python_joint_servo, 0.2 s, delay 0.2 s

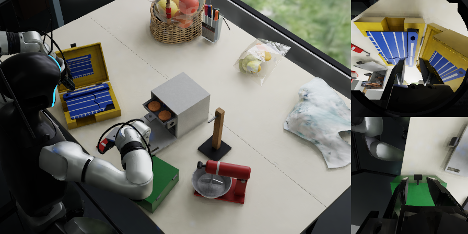R joints -75 -75 71 -39 18 52 66, 202 -129 75, -5 17 -98, 96 28 0, 39. L joints -114 110 -114 -21 83 -55 5, 231 250 89, 34 -12 -93, 34 94 0, 30. Camera -203 -794 1200, 42 49 -76, 77 -64 0
right.servo_j([-1.305, -1.301, 1.238, -0.685, 0.316, 0.903, 1.158])
right.gripper.move(0.039)
left.servo_j([-1.990, 1.912, -1.994, -0.366, 1.451, -0.952, 0.093])
left.gripper.move(0.030)

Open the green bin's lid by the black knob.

right.servo_j([-1.280, -1.276, 1.265, -0.673, 0.294, 0.908, 1.123])
right.gripper.move(0.038)
left.gripper.move(0.029)
